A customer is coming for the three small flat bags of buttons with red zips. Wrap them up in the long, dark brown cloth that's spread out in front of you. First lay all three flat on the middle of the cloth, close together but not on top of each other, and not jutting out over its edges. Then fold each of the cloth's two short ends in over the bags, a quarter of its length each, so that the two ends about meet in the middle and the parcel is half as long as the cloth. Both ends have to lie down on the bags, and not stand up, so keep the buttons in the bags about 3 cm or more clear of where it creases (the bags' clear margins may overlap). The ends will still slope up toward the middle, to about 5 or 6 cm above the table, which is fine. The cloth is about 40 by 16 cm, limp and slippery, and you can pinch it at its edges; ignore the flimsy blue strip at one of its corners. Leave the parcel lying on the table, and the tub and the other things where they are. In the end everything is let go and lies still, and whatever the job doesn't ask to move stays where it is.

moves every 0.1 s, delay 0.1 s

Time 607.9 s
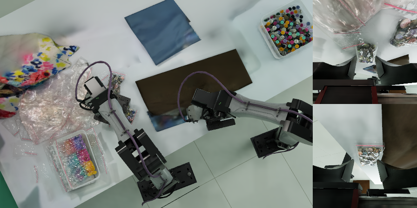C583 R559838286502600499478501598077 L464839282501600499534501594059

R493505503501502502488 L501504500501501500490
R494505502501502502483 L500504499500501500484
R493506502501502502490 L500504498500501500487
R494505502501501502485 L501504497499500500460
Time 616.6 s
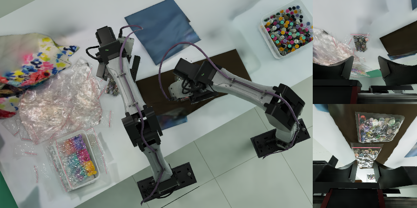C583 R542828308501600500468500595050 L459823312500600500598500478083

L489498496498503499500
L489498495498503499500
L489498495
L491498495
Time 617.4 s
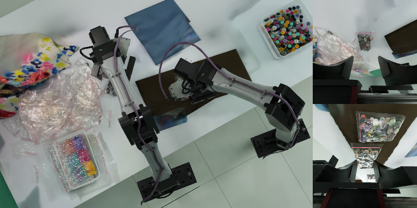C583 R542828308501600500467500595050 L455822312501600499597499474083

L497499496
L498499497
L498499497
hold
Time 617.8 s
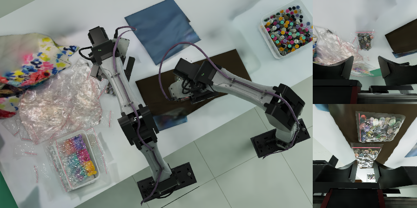C583 R542828308501600500467500595050 L454822311501600499597499474083

hold
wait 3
R505500502 L499513501
R511500504 L498525501501498500500
R510500504 L498537501
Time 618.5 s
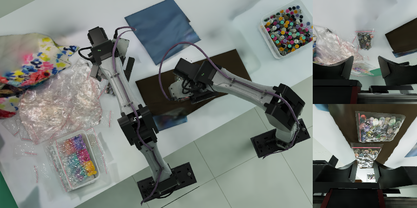C583 R542828308501600500468500595050 L454823311502600498597498474083

R509500502 L498544502
R505508499 L497540507503499501500
R504516497 L497535510504499502500
R503521498 L497528510505499502500
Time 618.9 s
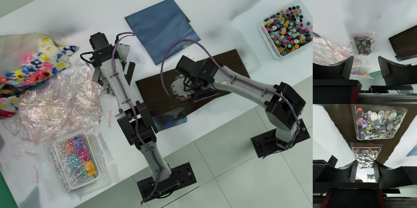C583 R544828309502600500469501595050 L454832308503600495597496475083

R501521499 L498523508504499502500
R498519500 L498518507504499502500
R497518499 L498516506503499501500
R496517498 L499514504502499501490
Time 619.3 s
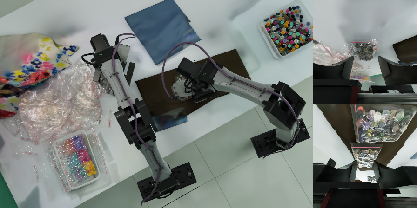C583 R545833309501600500469500595050 L454838310502600497597497475083

R495516497 L500512503502499501490
R498516496 L500510503502499501484
R500514496 L501508502502499500490
R501511496499499499514 L500508502502499500485
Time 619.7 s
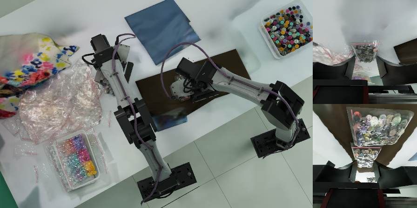C583 R543835310500600501469499595050 L453839310502600497597498475068

R501510495499499499508 L501508502502499500491
R501496495499499499507 L501506501501499500485
R502483495 L502505500501499499490
R506472498498502500500 L502506500500499499483
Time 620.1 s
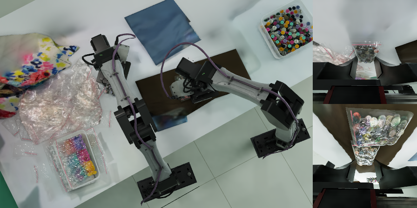C583 R543835310499600501469499595058 L453840310500600498597499475053

R510463501497505501500 L502506500500500499489
R519465505495512504493 L502506500500500499460
R527468508492518507493 L502505501501500499460
R532473509490523509491 L502492501501500499460
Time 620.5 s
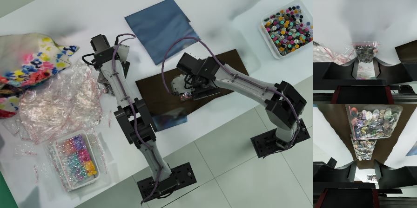C583 R545828312498600500473500596054 L453840310500600498597499475046

R532478508489525510494 L503478500
R529481505489524510491 L510467502501502499490
R529483502488524511494 L519457504501505500490
R529484501487524511492 L532458506501510500490
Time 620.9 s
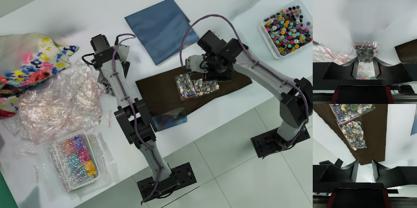C583 R555822320488599495498505600043 L453839310501600497597499475046

R529484500487524511495 L543462506502514500490
R527484500487524511492 L550465507502516500490
R525483500487524512495 L550470503502517500490
R524482501488524512492 L547474502502517500490
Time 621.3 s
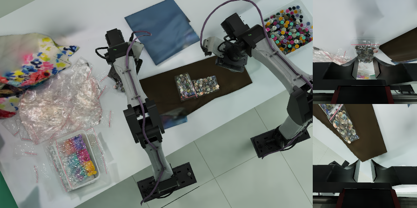C583 R564820325478597491520513597036 L463835313501600497594498465046

R523480503489524513495 L546478501502517500490
R521478505489524513492 L545477505503517500490
R520475507490524514494 L545477508504517500490
R519475508490524514492 L545477509505517500490
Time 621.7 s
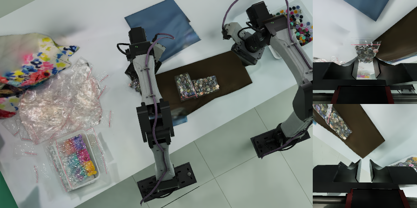C583 R575818329467594488542525587027 L478834313501600494586496450046

R519478507489523514495 L545477508505517500490
R518480506488523514492 L546477508505517499490
R518483507487524514494 L546477509506517499490
R517486507486524515492 L546477509506517499490
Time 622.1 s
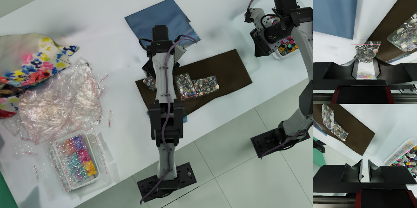C583 R585811336454588495561536571016 L494834316500600493575496434046

R517486508486524515495 L546477509505517499490
R517485509486524515495 L546477510505517499490
R517483510487524515500 L546477512505517498490
R517483510486525515492 L546478512505517498490
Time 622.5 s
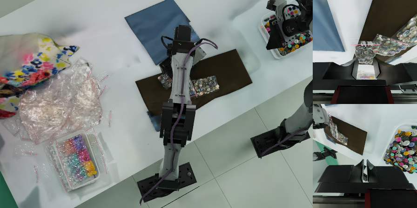C583 R594809341445584500571546553008 L506834317499600494564496424046

R517483510486525516494 L546482509503517499490
R507487505489518513500 L543487505500516499490
R498490499491510511500 L538491502498515500490
R490492495493504508500 L530492500497512500490
